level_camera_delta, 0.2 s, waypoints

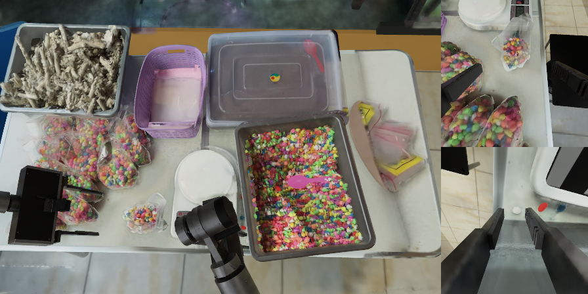R -19 938 110, 31 95 5, -18 1 98, 26. L -374 852 169, 65 76 2, 3 0 -100, 91. Camera 964, -8 93 36, 100 8 0

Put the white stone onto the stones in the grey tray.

R501501501500500500501 L500500500500500500501
